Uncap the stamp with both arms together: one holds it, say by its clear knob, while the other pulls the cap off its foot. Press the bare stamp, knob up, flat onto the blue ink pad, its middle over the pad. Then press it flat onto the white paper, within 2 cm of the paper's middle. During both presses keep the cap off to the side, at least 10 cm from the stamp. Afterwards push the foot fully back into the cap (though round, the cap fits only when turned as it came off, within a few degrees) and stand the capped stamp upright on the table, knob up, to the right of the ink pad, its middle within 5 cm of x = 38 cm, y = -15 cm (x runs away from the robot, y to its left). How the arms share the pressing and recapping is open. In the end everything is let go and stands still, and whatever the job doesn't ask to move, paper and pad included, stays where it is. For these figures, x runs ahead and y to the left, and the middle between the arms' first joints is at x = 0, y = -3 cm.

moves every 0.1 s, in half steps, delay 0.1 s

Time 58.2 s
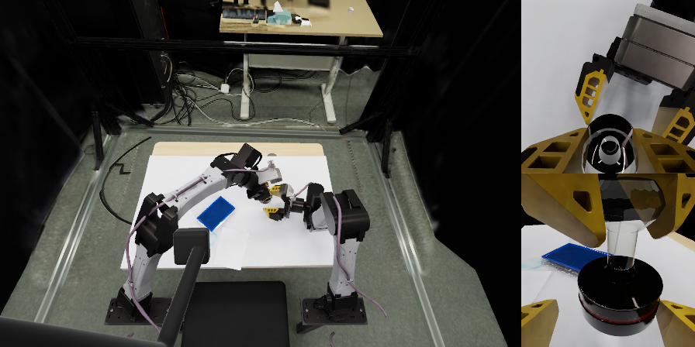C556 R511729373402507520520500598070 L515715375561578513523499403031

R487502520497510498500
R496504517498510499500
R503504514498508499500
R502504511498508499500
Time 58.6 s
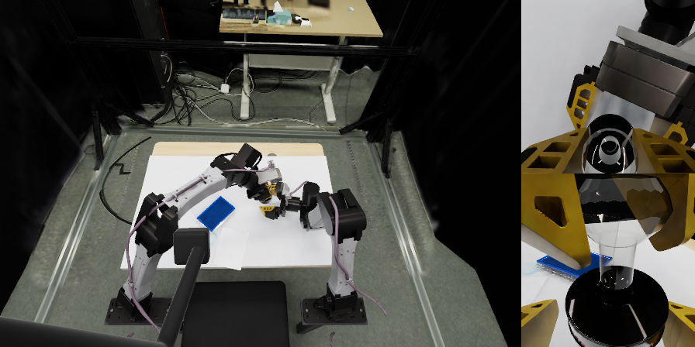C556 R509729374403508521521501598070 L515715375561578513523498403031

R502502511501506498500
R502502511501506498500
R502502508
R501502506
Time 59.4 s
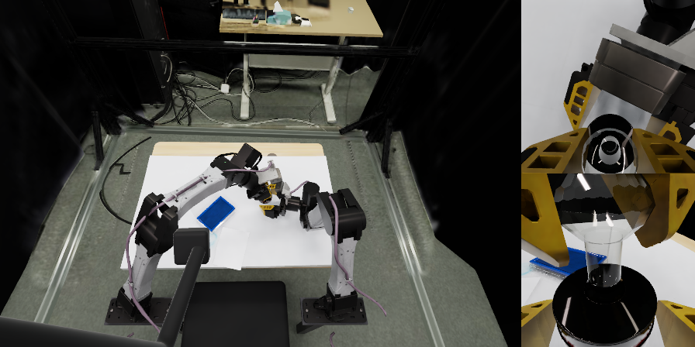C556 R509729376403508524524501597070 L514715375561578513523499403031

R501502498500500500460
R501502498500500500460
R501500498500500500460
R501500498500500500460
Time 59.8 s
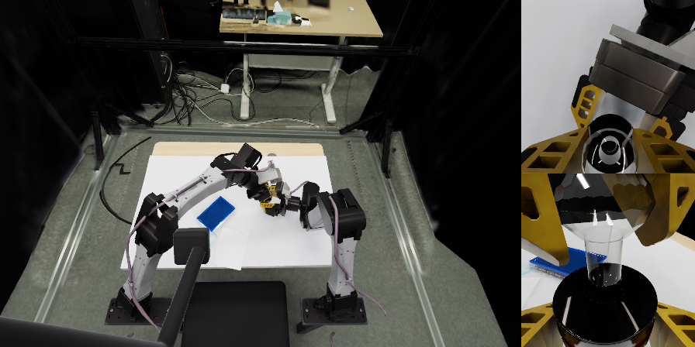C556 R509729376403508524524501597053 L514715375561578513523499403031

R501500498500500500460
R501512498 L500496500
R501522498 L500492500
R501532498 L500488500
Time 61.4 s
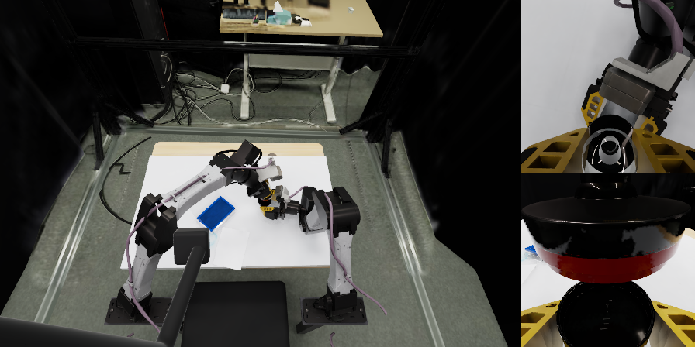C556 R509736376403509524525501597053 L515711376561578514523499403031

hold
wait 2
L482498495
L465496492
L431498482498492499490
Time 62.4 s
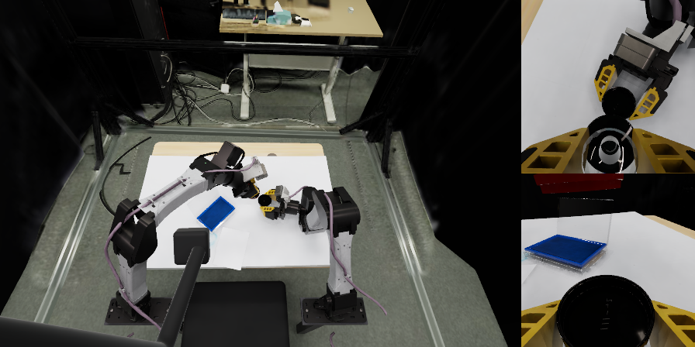C556 R509736376403508524525501597053 L500707374561575526536502407031

L445580489487412506490
L438588486485400505490
L430588484485394505490
L402580483488400504490
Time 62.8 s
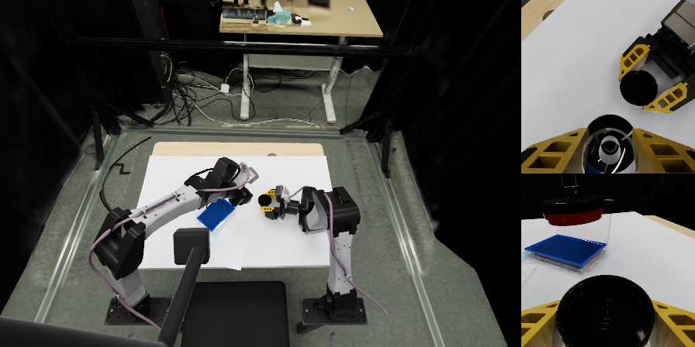C556 R509736376403508524525501597053 L492716373545576546572499430031

L382570484493406503490
L374558482498422503490
L374550482498436503490
L398542485498456503490
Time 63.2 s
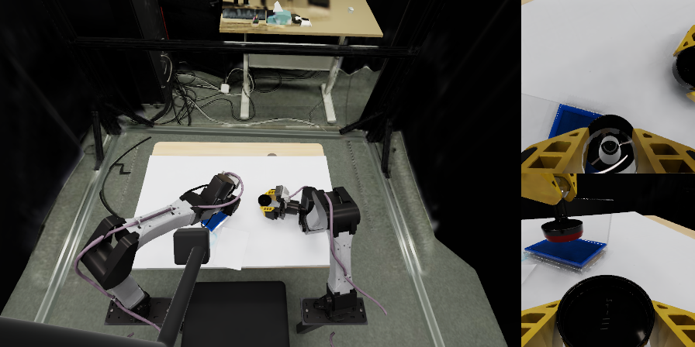C556 R509736376403508524525501597053 L476722370524577559593498464031

L419538489498468503490
L453534489497482505490
L471532489496490507490
L480532490496492507490
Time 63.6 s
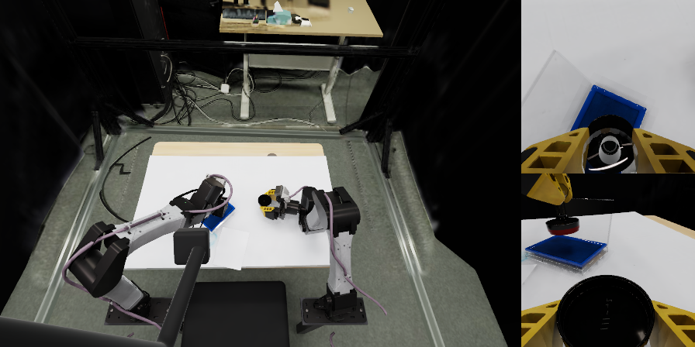C556 R509736375403508524524501597053 L469723370518577562597498475031

L480532490496494507490
L480532490496494507490
L483532489496496507490
L487526491497496505490
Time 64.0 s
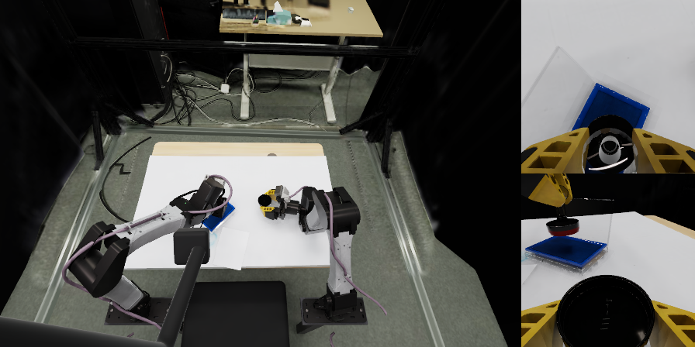C556 R509736375403508524524501597053 L467725369516577561597499476031

L492516495
L495512497
L498508499
L500506500
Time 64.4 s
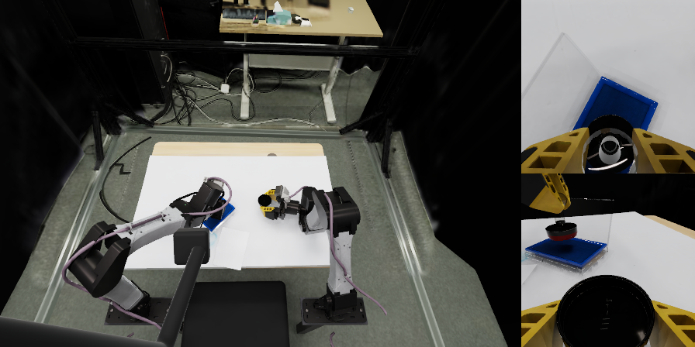C556 R509736375403508524524501597053 L466726368514578561597500478031

L500504500
L500506500
L500504500
L500504500
L501504498
L500504500
L500504500
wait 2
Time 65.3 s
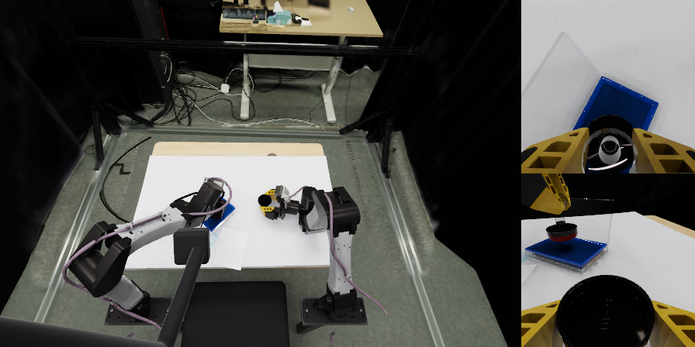C556 R509736375403508524524501597053 L466727368514578561597500478031

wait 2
L501506498
L502512497
L502522497
L500530496
L500534496
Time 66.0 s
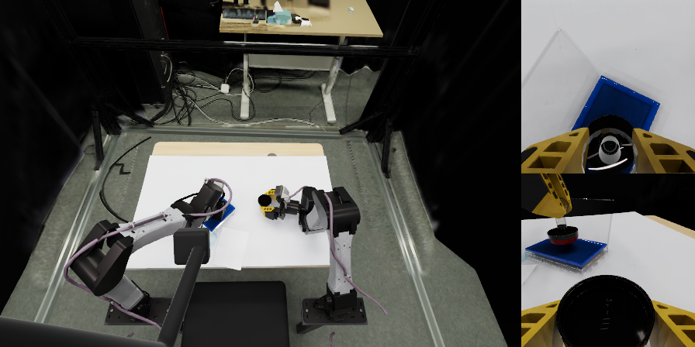C556 R509736375403508524524501597053 L466729369514578561597500478031

L502536494
L498536489496502502490
L495538482492502505490
L495532482490502505490
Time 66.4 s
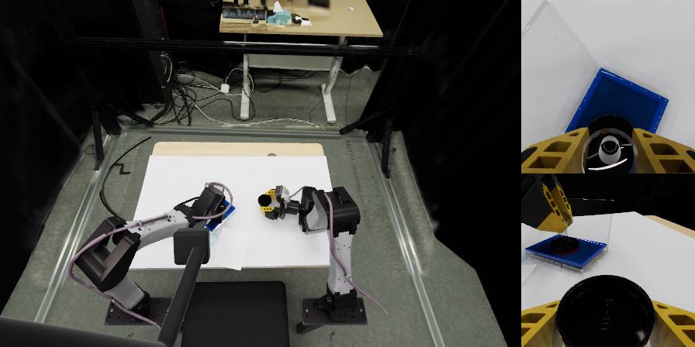C556 R509736375403508524524501597053 L466734368514578561597500478031

L491540477488502507490
L491542477488502507490
L490546475486502508490
L491544477487502509490
L491540477488502507490
L493532481490502505490
L497522486492502505490
L499512490496502502490
L502502497499502502490
L502488497
L504472498500502500490
L506450490500506500490
L512430484501510498490
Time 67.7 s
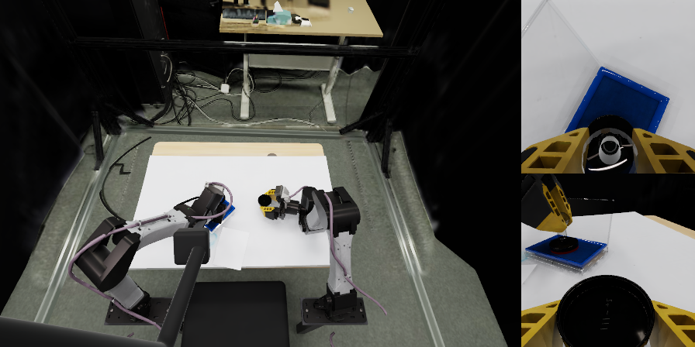C556 R509736375403508524524501597053 L465734367512580559597502478031

L535436460506528494490
L559442445511546490490
L580468401508570491490
L583500366502586494490
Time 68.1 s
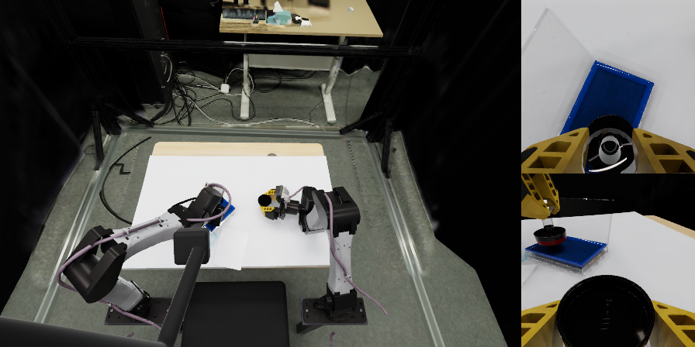C556 R509736375403508524524501597053 L469727359521578558593502464031

L580512364499586497490
L573508374500580496490
L559498407502562494490
L544492431502546494490
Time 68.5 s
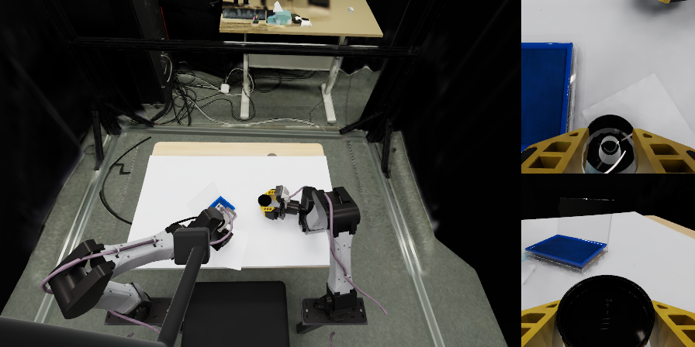C556 R509736375403508524524501597053 L478732340541580545573501432031

L530486460502530494490
L523484475502520494490
L518482483502514494490
L517482485503512495490
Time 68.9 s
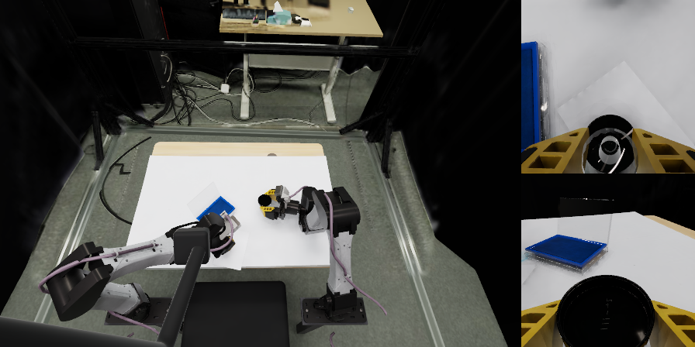C556 R509736375403508524524501597053 L480732337544580541567501426031

L517482485502512494490
L517482485502510494490
L512484489502508494490
L507490493502506497490
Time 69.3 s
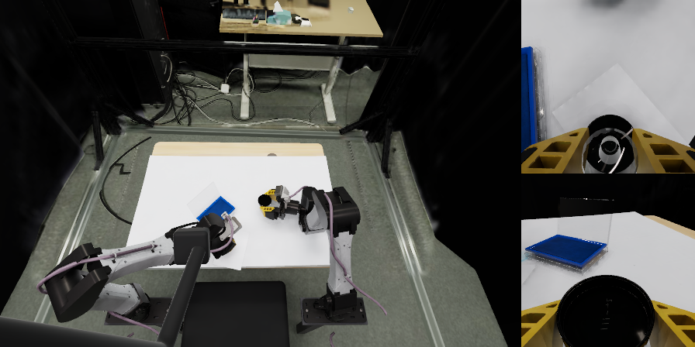C556 R509736375403508524524501597053 L481731336547579540564500424031

L503496495
hold
hold
hold
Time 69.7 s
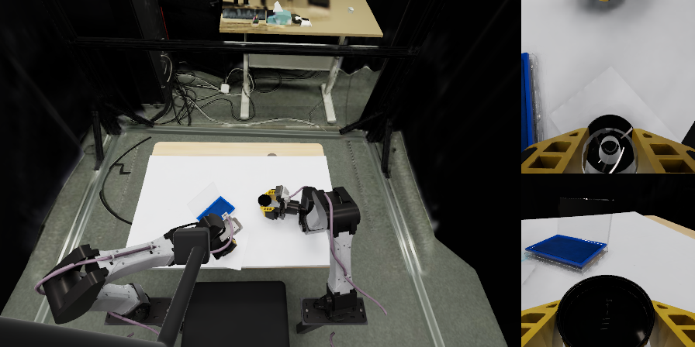C556 R509736375403508524524501597053 L482730335549578539563500422031

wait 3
L507506500
L513512494500504500490
L510524495
L500538496
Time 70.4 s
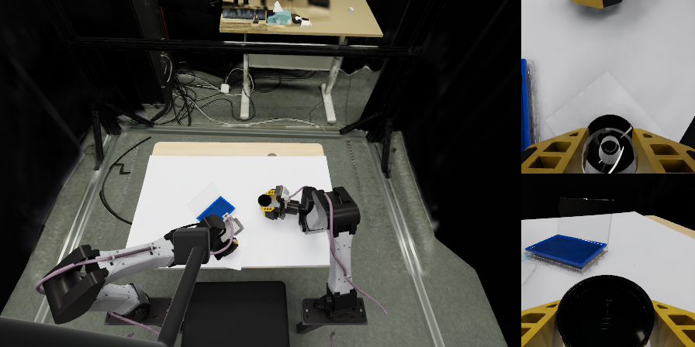C556 R509736375403508524524501597053 L484729335551576540562500421031

L495550497494500506490
L495552497494498506490
L490554494492498509490
L483554489490498512490
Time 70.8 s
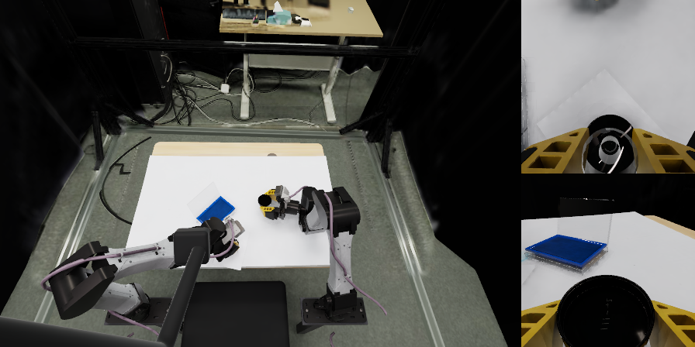C556 R509736375403508524524501597053 L484735335551577539562500421031

L483550486490498512490
L483544489491498511490
L484546488490498512490
L483548486490498512490
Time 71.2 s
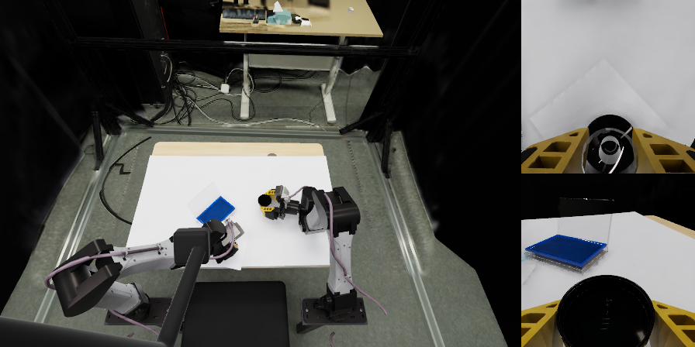C556 R509736375403508524524501597053 L483737334550578539562500421031

L483544489490498512490
L483542489490498512490
L488534492492498509490
L492524495493498507490
L497514498497498505490
L501504503499498502490
L501488503
L502474504
L505442508499500502490
L514412519
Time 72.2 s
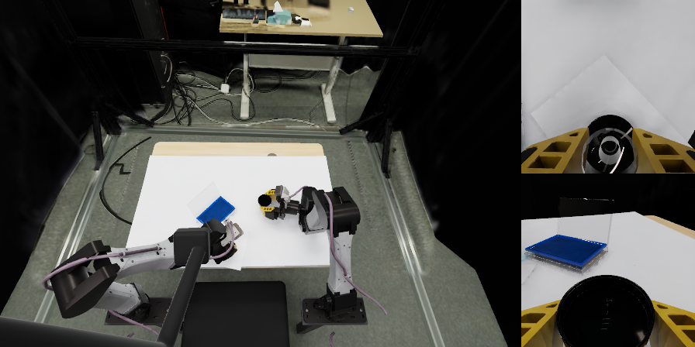C556 R509736375403508524524501597053 L481736332546581536562500421031

L539388554505514492490
L555380585508524488490
L565398615505538492490
L570424628502550497490
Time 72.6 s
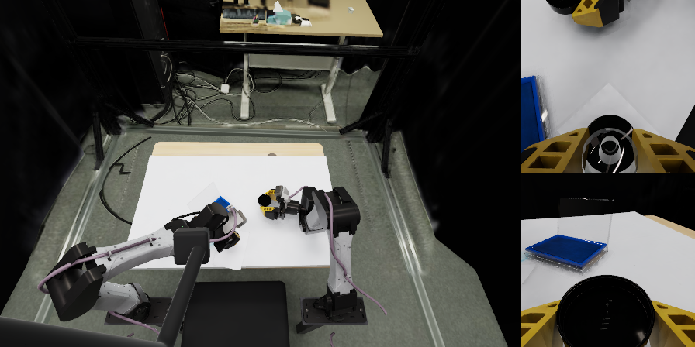C556 R509736375403508524524501597053 L488719343552579534555499417031

L574442626501556498490
L577446618503556495490
L575460598505548492490
L571476583505536492490
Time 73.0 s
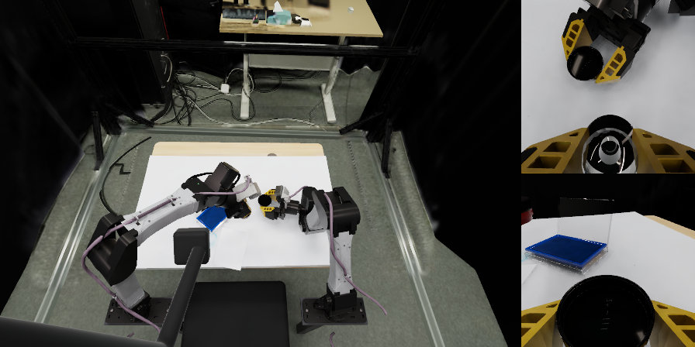C556 R509736375403508524524501597053 L499711362557580519533499406031

L568498565502524494490
L568512560500514496490
L556520550499506497490
L545524538
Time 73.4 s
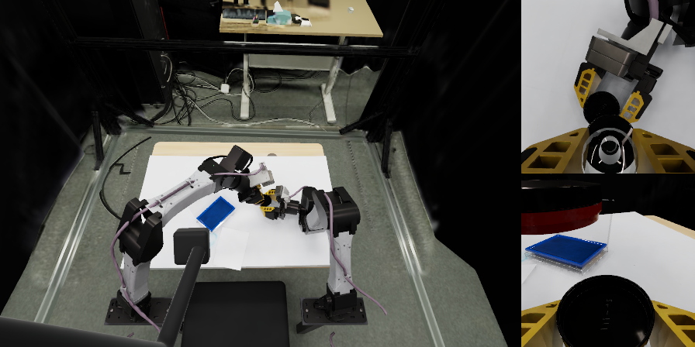C556 R509736375403508524524501597053 L509711372561578515525500403031

L534522524
L532520520
L522516514
L514512511
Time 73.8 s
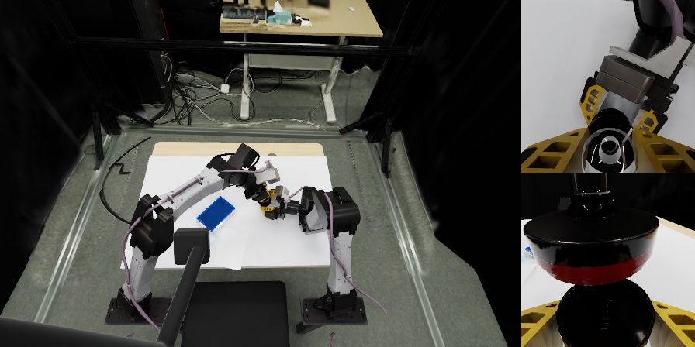C556 R509736375403508524524501597053 L513714375561578515524500403031

L509508508
L509506508
L509508508
L509508508
L506508506
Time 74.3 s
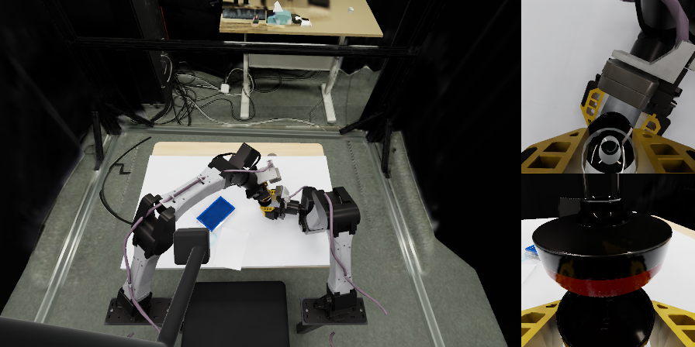C556 R509736375403508524524501597053 L514714376561578515524500403031

L503506502
hold
hold
hold
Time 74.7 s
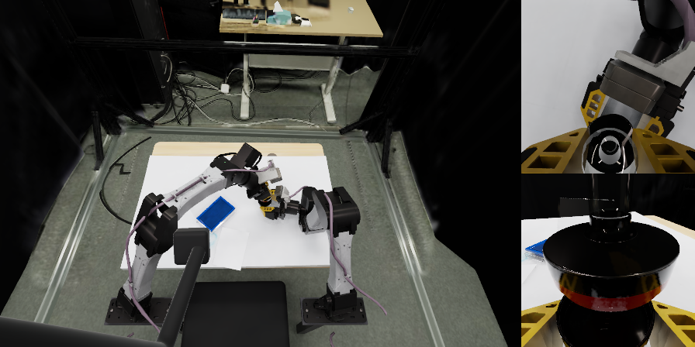C556 R509736375403508524524501597053 L514715376561578514524499403031

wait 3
R501496503
R500494504
R500490504
R498486506
R498486506
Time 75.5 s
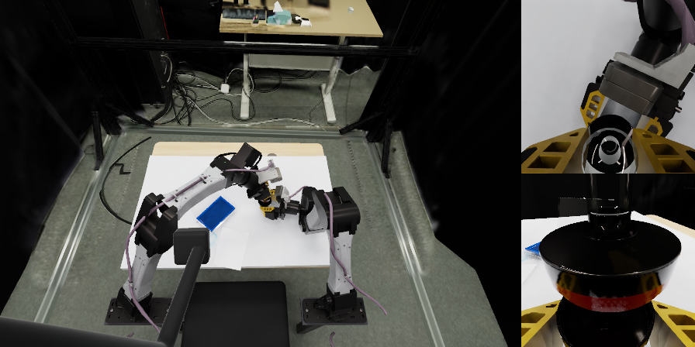C556 R509736375403509524524502597053 L515715376561578514524499403031

R500484507
R498484506
R500482507
R500484507
R498484506
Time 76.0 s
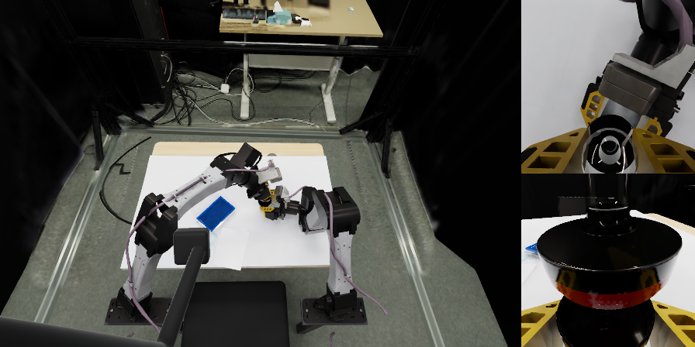C556 R509736375403509524524503597053 L515715376561578514524499403031

R498482506
R500484504
R500484504
R501490503
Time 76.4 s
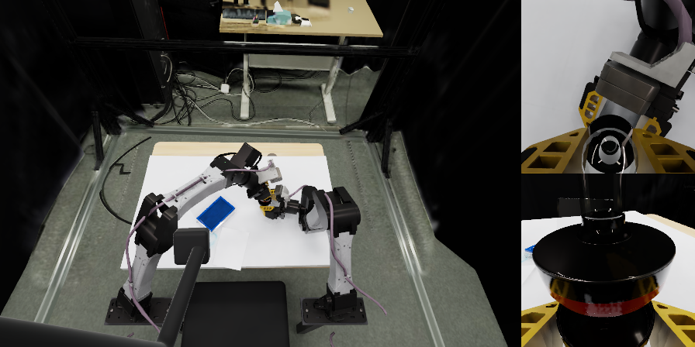C556 R509735376403509524524502597053 L515715376561578514524499403031

R499496502
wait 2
R500498500
R500496500
R500490500
